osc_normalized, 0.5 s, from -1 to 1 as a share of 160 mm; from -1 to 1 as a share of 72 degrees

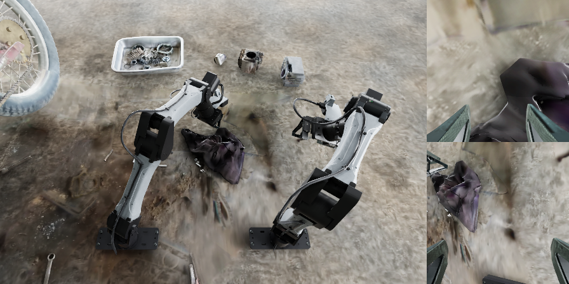R 256 -326 257, 39 35 -85, -2 -92 -39, 98. L 454 -30 62, 11 -27 -96, -63 -76 14, 52. Camera -200 -9 923, 54 -2 -84, -1 -100 2

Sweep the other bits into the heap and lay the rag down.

[0.002, 0.001, 0.000, 0.004, 0.000, 0.000, -1.00, 0.002, 0.000, 0.002, 0.003, -0.004, -0.001, -0.05]
